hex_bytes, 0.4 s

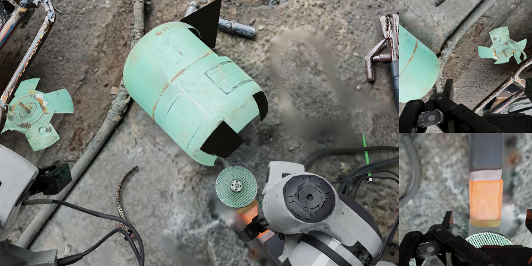R 151 830 70, 0 100 0, -80 0 -59, 88. L -268 551 118, -11 88 47, -98 -3 -17, 87. Camera 945, 0 95 31, 100 0 0

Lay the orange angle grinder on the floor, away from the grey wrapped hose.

7DF850AA8800800800000800800800800800800000
